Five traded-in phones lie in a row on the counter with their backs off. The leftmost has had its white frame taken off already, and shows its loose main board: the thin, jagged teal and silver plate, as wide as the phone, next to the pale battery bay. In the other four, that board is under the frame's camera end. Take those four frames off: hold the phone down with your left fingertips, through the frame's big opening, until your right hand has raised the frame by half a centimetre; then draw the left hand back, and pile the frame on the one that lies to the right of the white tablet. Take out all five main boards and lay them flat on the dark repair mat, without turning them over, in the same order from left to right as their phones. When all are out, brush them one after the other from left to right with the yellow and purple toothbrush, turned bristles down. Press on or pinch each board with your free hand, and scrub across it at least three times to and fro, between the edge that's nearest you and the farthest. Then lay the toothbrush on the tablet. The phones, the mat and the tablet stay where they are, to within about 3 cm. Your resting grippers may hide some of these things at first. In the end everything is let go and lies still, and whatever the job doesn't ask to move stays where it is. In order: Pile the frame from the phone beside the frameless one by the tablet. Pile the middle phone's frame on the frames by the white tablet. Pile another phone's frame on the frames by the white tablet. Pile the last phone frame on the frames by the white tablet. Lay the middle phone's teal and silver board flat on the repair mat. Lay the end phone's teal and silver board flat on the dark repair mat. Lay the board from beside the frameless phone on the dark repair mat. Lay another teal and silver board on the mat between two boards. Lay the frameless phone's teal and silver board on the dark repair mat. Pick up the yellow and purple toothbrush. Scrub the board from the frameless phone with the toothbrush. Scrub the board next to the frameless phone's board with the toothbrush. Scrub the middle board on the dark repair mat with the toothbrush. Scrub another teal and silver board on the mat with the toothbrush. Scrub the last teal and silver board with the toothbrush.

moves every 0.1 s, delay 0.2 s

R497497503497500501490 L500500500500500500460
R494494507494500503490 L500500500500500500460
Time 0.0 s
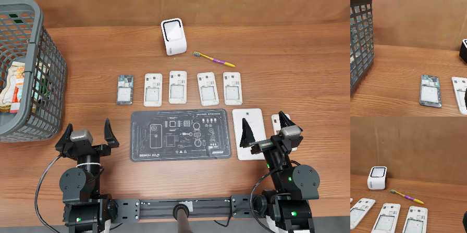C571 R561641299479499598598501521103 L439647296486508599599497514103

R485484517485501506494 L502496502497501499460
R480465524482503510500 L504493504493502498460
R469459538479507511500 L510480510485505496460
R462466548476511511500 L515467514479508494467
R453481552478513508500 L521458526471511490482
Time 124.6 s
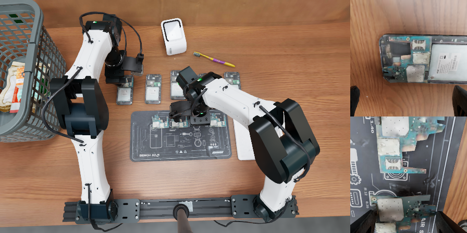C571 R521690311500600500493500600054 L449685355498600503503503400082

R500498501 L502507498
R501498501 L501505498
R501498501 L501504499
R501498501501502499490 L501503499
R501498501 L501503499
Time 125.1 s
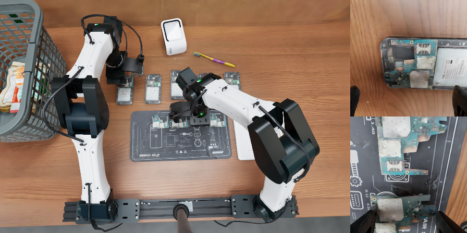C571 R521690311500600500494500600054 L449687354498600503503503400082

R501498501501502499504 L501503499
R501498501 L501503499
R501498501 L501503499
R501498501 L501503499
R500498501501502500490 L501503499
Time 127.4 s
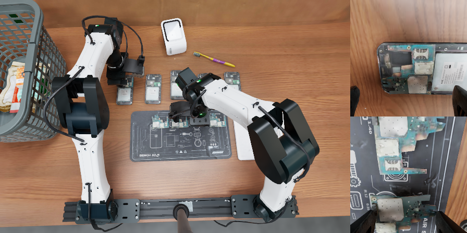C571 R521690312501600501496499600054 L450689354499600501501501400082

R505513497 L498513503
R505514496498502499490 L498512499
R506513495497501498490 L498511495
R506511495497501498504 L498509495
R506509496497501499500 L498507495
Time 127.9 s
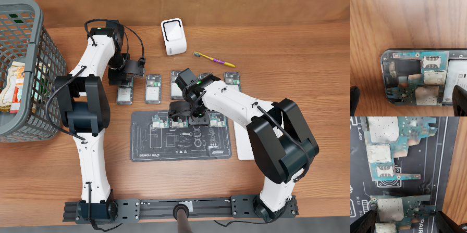C571 R520692312499600503497497600054 L450692356500600504499504400082

R506508496 L498507495
R505508496 L498506496
R505508495 L498506496
R504508495498501499490 L498506496
R504508495498501499504 L498506496
R505508496 L498506496
R505507496 L498506496
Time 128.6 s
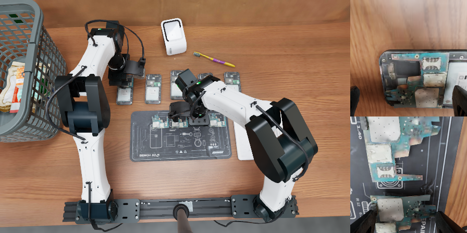C571 R520693312500600502497498600054 L450693356500600504499504400082

R505507496498500499490 L498506496
R505507496 L498505496
R505507496498500499504 L498503497
R505507496 L499502499
R505507496
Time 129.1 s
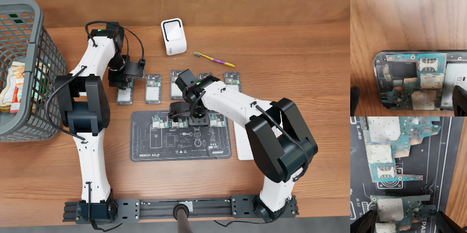C571 R520693312500600502498498600054 L450694355499600502499502400082

R504506497
R502504498
R501503499
R501501500
hold
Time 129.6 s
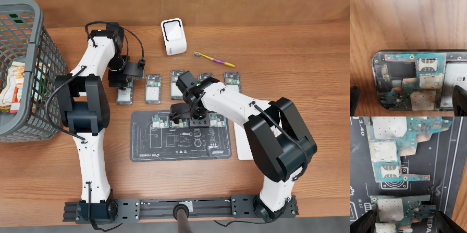C571 R521694311501600501498499600054 L450694355499600502500502400082

hold
R501500500499500500529 L500501499500500500464
R501500500499500500529 L500502499500500500464
R501500500500500500518 L500501500500500500483
R500500501 L500501500500500500494
L500501501500500500493
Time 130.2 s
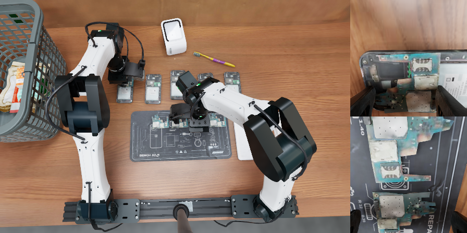C571 R521694311501600501498499600082 L450694355500600502499502400053

L500501501500500500493
R496483507503500502500 L500481506504500500504
R492466513505500504500 L500461512507500500500
R492451515506500505500 L501446509507500500490
R492438517508500506500 L502433507508500500490
R500441527508502511500 L509440489507499500504
R507449536508504516500 L515446475507499500500
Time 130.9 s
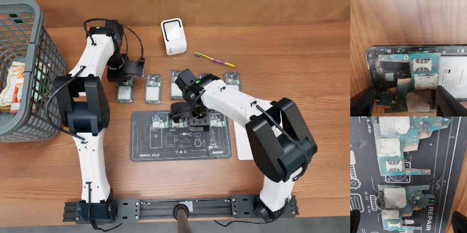C571 R521688311502600499498501600082 L449689354499600500499500400053

R519467550506507523500 L525463451505498500500
R524479558506508529500 L533480437503498500500
R524486566506508535500 L538490426501498500500
R521492568505508537500 L536492425501497500500
R518495567505506539500 L530492437502496500500
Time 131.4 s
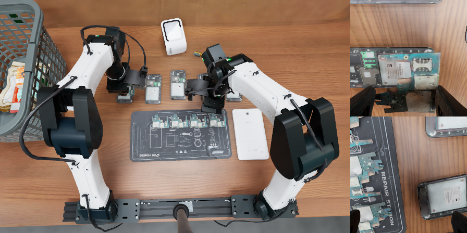C571 R533680331477597509514494599082 L457682332500600500499500400053

R517491568506506540500 L526493448504495500500
R515484569508507541500 L518503469505495500500
R515479571510507541500 L512512481504496500500
R512484560508506536500 L507511494504496500500
R510489551506505532500 L504507497503497501500
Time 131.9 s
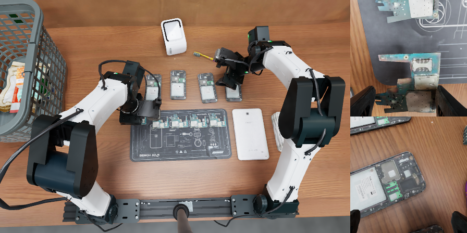C571 R546684359440577522532498595082 L466687311500600500501500400053

R503499532504503524500 L504500501503498501500
R499505520502502517500 L504497501
R497504509500501511500 L503496501
R497501507501500508500 L503496502
R499494507502500506500 L503496502
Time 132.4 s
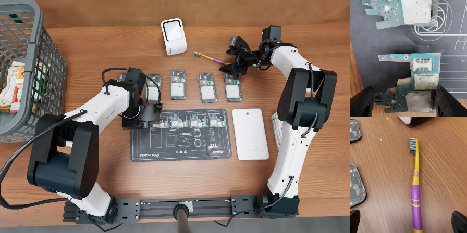C571 R549689372425559530538501593082 L466690310500600501503501400053

R500492505501500505500 L503496502
R500491505501500504500 L503495502
R501491505501501504500 L503496502
R501491506501501503500 L502496502
R501491505501501503500 L502495502502500501490
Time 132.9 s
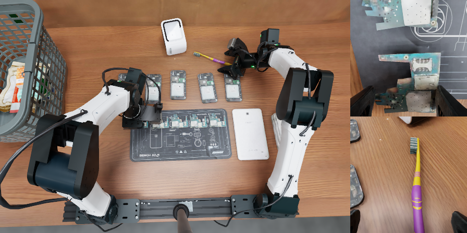C571 R548691372423557530537502593082 L466690310500600501503501400053

R501491504501500503500 L502496502502500501504
R501491504501500503500 L502496502
R501491505501500503500 L502496502
R501491505501500503500 L502496502
R501491505501500503500 L502496502
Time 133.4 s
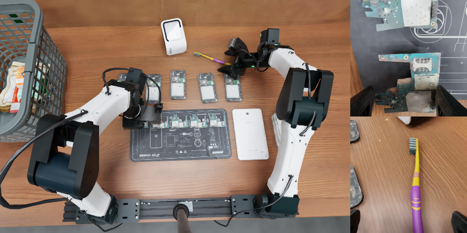C571 R548691372423557530538502593082 L466690310500600501503501400053

R501491505501500503500 L501496502
R501491505501500503500 L500496502502500500490
R501492504501500503500 L500496502502500500504
R501495503 L500496502
R501498501 L500496501
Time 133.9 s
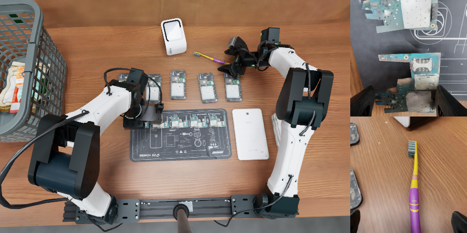C571 R548689373422555530537502593082 L467690310499600501503501400053

L500496501
L500496501501500500490
L500496501501500500504
L500496501
L500496501
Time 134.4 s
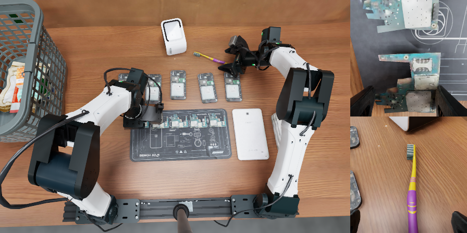C571 R548689374422554530537502593082 L467690310499600501503501400053

L500496501
L500496501
L500496501
L501496501
L501496501
L501497501
L500498501
L500498501
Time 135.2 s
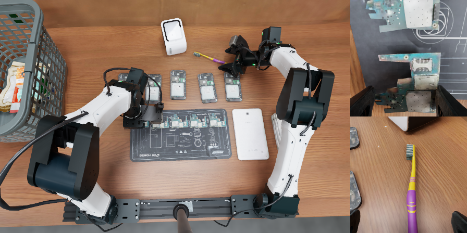C571 R548689374422554530538503593082 L467689310499600502503502400053

R500503501500501500460 L501502501
R500507502500501500460 L501505501
R500511503500501500474 L501509500500501500490
R500515503500501500493 L501513499500501500504
R500515502 L500514497
R500513502 L500515496
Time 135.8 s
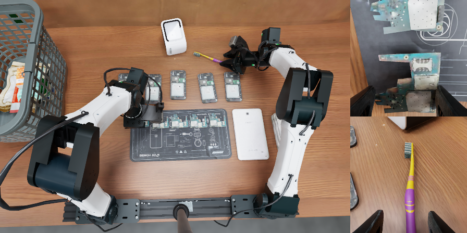C571 R549691374422554531538503592038 L467690311500600505503505400053

R500511501 L499513496497500501500
R500510500 L499512495497500501500
R500507500 L499512494496500501500
R500505500 L499511495496500501500
R500505499 L499511495496500501500
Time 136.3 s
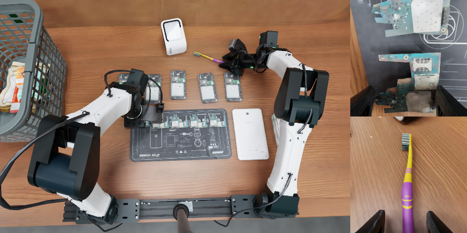C571 R549694375421553531539503592037 L467691311500600506503506400053

R500505499 L499511495497500501500
R500505499 L500510496497500501500
R500505499 L500510495497500501490
R500505499 L499510496497500500504
R500505499 L499510496497500500500
R500505499 L499510496497500500500
R500505499 L499510495497500500500
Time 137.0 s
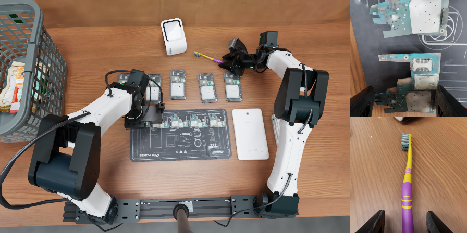C571 R549694375421553532539502592037 L468691311500600505503505400053

R500505498 L499510496497500500500
R500505498 L499510496497500500500
R500505498 L499510496497500500490
R500505498 L499510496497500500504
R500505498 L499510496497500500500
R500505498 L499510496497500500500
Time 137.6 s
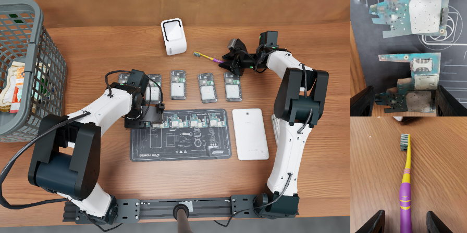C571 R549694375421553532539502592037 L468691311500600505503505400053

R500505498 L499510496497500500500
R500505498 L499508496497500500500
R500505498 L500505497
R500504498 L501502499
R500504498
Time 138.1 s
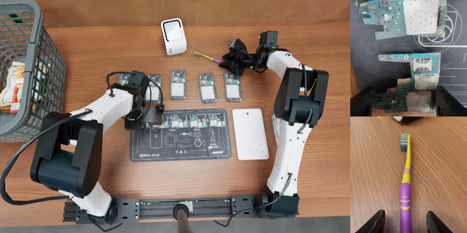C571 R549694375421553532539502592037 L467693310499600503503503400053

R500504498
R500504498 L501502499499500500490
R500504498 L501501499499500500504
R500504498
R500504498
R500504498
R500504498498500499463 L500500500500500500529
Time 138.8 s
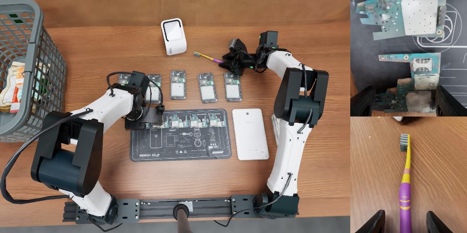C571 R549694375421553532539502592037 L467694310499600503503503400053

R500504498499500499463 L500500500500500500530
R500503498499500499486 L500500500500500500516
R500504498498500499491
R499504497498500499491
R500503498499500499491
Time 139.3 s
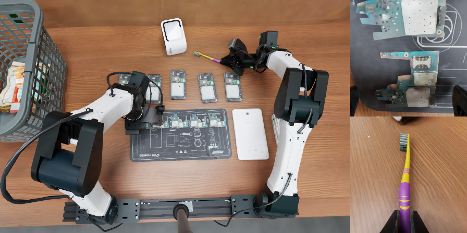C571 R549694376422553532539501592011 L467694310499600503503503400082

R500503498
R499504497
R499504497
R499504497
R500504497
R500503497
R499503497
R499503497
R500482502502500499490 L501488504501500499500
R501461507505500499490 L502476509504500499500
R500444502506500498490 L502465510504497498500
R499428498507499497490 L502455513506494497500
R490413485512496489490 L499457512505484494500
R479403474517493483490 L495465511504475492500
R465414460521489473490 L489476506501463491500
R453431450522485466490 L487482503498455490500
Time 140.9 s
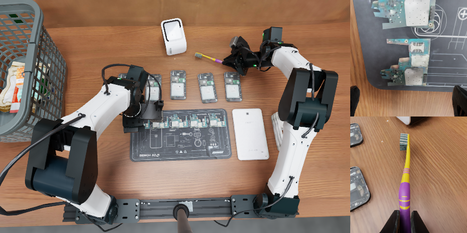C571 R549682368427562529540503592011 L466684310501600500513500401082

R451452442523485462490 L488484501497449489500
R456465440524487461490 L488485500497446488500
R462471442528489462490 L488485499496445488500
R464472444532491464490 L488487495494445488500
R464472445536493468490 L489488493494446488500
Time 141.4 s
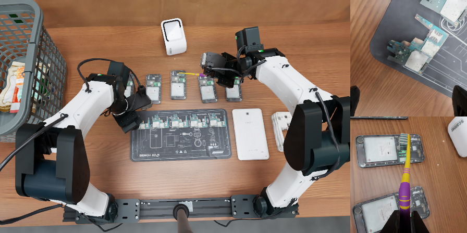C571 R527670340454583531511471595011 L460682309512599498567490427082

R465472447539495471490 L489486494494447488500
R466472448542499477490 L491486497496453490500
R467472449544501481490 L492487499497459491500
R468472450544504487490 L494494498498468493500
R469469452545506492490 L495498500499475494500
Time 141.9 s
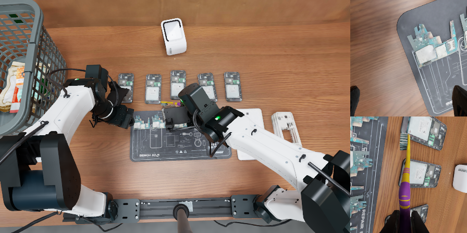C571 R505669312475575562476433571011 L454681306524597499595476481082

R471477462540508497490 L497502501501484496500
R473491471533509499490 L498504502502491497500
R481505486522509499490 L498501502502495498500
R485509496514508501490 L498497502502497499500
R487501502509506504490 L498496503502498499500
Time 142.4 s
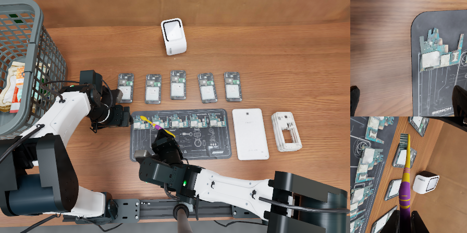C571 R489672293479543588466413535011 L454683305528596503596472501082

R484493503506504506490 L498496503502498499500
R482482501505501508490 L498496503
R482479501504500509490 L498496503
R484478500503500508490 L498496503
R485480500503500507490 L498496503
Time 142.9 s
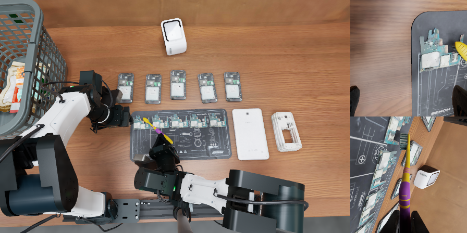C571 R489678294485538591465412531011 L454683305528596503596472502082

R485480500502500507490 L498497502
R485480500502500507490 L499497502
R485480500502499507490 L499497501
R484480500502499507490 L499497501
R485480500502499507490 L499497501
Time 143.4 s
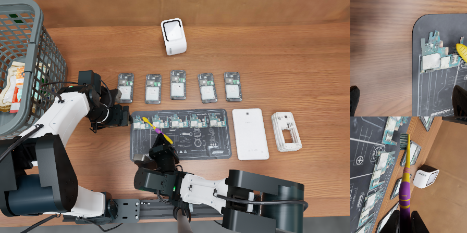C571 R489678294485538591465412531011 L453683306528596504596471503082

R485480500502499507490 L500497501
R485480500502499507490 L500497501
R485480500502499507490 L500497501
R485480500502499507490 L499497501
R486481500502499506490 L499497501
R490484500502500505490 L500497500
R495488500502500503490 L500497501
R497489501501500503490 L500497501
R497490501 L500497501
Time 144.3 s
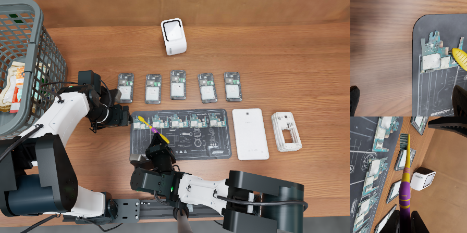C571 R486675294483537592468410530011 L453683306529596504596471503082

R497490501 L500497501
R497490501 L500497501
R497490501 L500497500
R497490501 L500498500
R497490501
R497490500
R498492500
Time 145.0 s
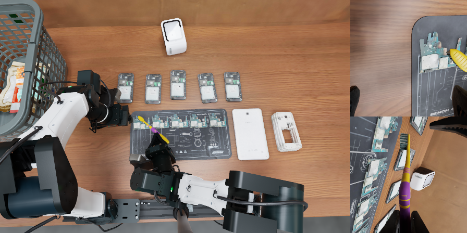C571 R486675294483536592469410530011 L453682306528596505596471502082

R499496500
hold
hold
R500504500 L500501499500500500460
R500508500500501500490 L500501499500500500460
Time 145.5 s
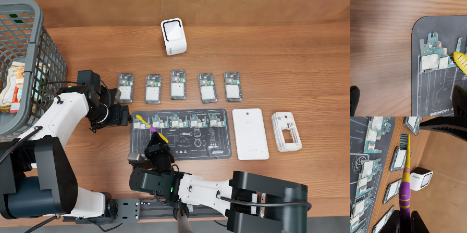C571 R485673294482536592471409530011 L453682306528596505596471502082

R500512499 L504504500500500500460
R500516499500502499490 L509506500500500500460
R500516499 L518511498500500500469
R501515499 L524515497499500500493
R502511500 L525518495
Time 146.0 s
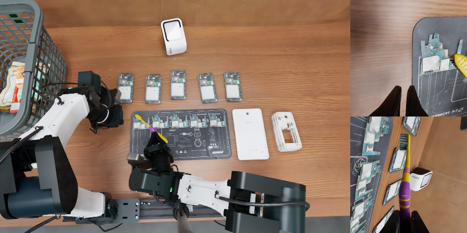C571 R485674294482535592472409529011 L455684306528596506596471503000

R502510500 L522520496
R502511499 L514522495497499501500
R502511499 L508524495496499501500
R502511499 L503524493495500501500
R502511499 L502522494495501501500
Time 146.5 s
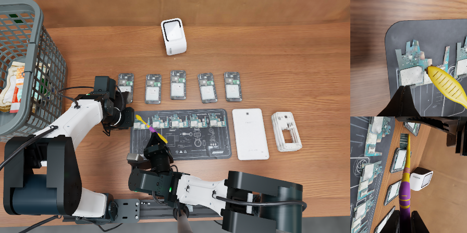C571 R485674294483535592473408529011 L462690307529595509596471502000

R502511500 L502516495496501502500
R502509500 L502512495497501501500
R501505500 L502509495497501501500
R501504500 L502508495497501502500
R501504500 L502508496497501502500
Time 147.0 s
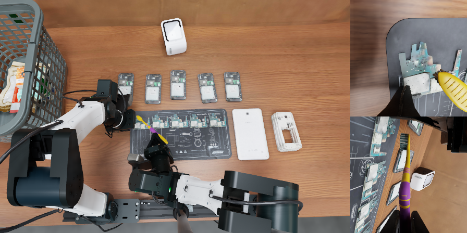C571 R485676294483535592472409530011 L462693306529595508595471503000

R501504500 L502508496497501502500
R501504500 L502508497497501502500
R501504500 L502508496497501502500
R501503500 L502508496497502502500
L501508497497502502500
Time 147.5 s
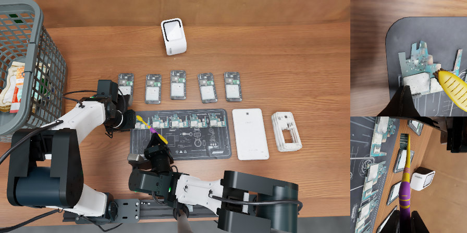C571 R485676294484535592472409530011 L462693306529595508595470504000

L501508497497502502500
L501508497497502502500
L501508497497502502500
L501508497497502502500
L501505498
L501504499
L501504499
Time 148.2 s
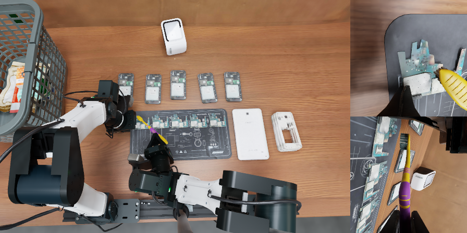C571 R485676294484535592471409530011 L462694305529596507596471504000

L501504499
L501504499
R500508500 L501505499
R500515500499499500490 L501506499
R502521500 L501507499
R504523500 L501508498
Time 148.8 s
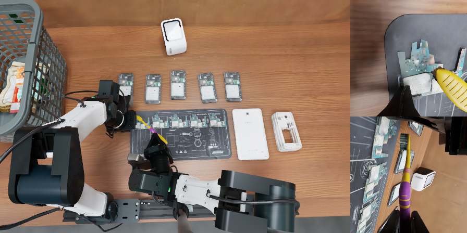C571 R484678294483535592473408530011 L462694305528596507596471503000

R515521481497497494490 L501508498
R525517462494496491490 L501508498
R522511463495496493490 L501508498
R514509472495496497490 L501508498
R500500500500500500490 L500500500500500500500
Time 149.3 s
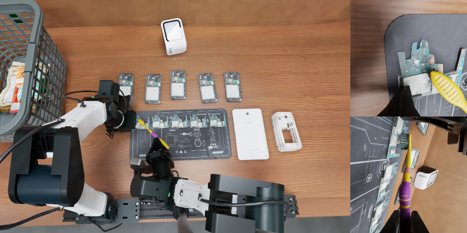C571 R488681291486534593473408529011 L462694305528596507596471503000

R500500500500500500490
R498502500499497497491 L500499500
R499502502499498497491 L500498500
R500502501498498497491 L499498500
R501503500498498496491 L499497500
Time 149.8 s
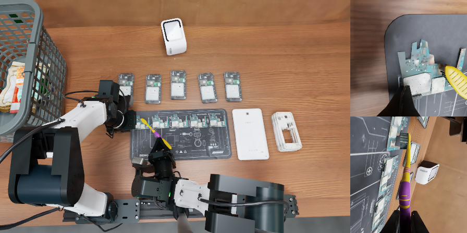C571 R488681291487532594476407528011 L462694305528596507596471503000

R501503500498498497491 L499497500
R501503500499498497491 L499497500
R502503500499499497491 L499497501
R502503500499499497491 L499497501
R503503501499499497491 L499497501
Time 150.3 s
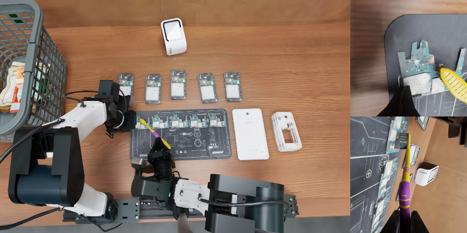C571 R487681291486532594475407528011 L462694305528596507596471503000

R503503501499499497491 L499497501
R498492503499499499491 L499498501
R492480505499499501490 L499500501
R493474510498496502490 L499501500
R493469515496493504490 L499502499
R499475519493489502490
R507489517491486497490 L499502499
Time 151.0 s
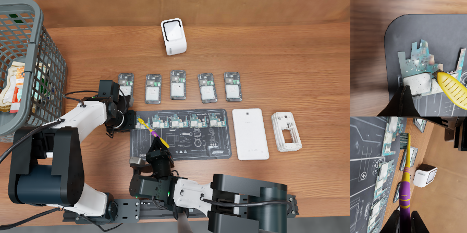C571 R485676293484533593478407529011 L462694305528596507596471503000

R511504512490483493490
R510510508489483493490
R506508504491485494490
R503505501493487496490
R501503499496491498490
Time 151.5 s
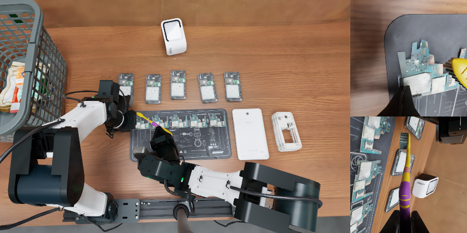C571 R488675300473543586472411536011 L462694305528596507596471503000

R503504498497494498490
R504508499498496499490
R506513499499497499490
R507520500498497497490 L499502499
R510528499498498494490
